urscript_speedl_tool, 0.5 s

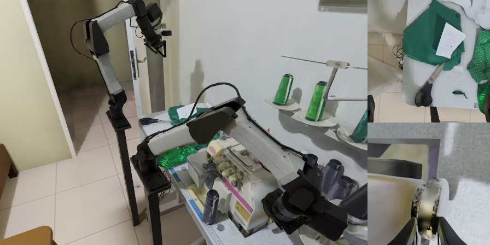R 277 572 420, 13 88 46, 51 34 -79, 22. L -124 262 1161, 40 89 21, 50 -2 -86, 98. Camera 659, 0 51 86, 100 0 0

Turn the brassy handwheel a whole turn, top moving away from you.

speedl(in_tool([-0.001, -0.004, -0.008, 0.01, 0.04, -0.02]), a=5) # right
rq_move(164) # right
speedl(in_tool([0.000, 0.000, 0.000, 0.00, 0.00, 0.00]), a=5) # left
rq_move(0) # left
